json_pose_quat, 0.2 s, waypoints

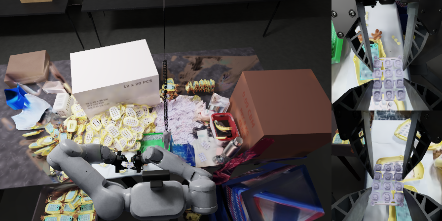R 275 188 82, -1 67 -74, 100 1 0, 43. L 275 221 83, -2 -49 -87, -100 1 1, 41. Camera -126 -27 1407, 53 -3 -85, -5 -100 0
{"right": {"position": [0.275, 0.188, 0.082], "rotation": [0.258, -0.658, -0.661, -0.253], "gripper": 0.043}, "left": {"position": [0.275, 0.221, 0.083], "rotation": [0.184, 0.682, -0.687, 0.172], "gripper": 0.041}}

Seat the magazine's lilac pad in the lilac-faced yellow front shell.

{"right": {"position": [0.275, 0.187, 0.082], "rotation": [0.258, -0.658, -0.660, -0.253], "gripper": 0.056}, "left": {"gripper": 0.034}}
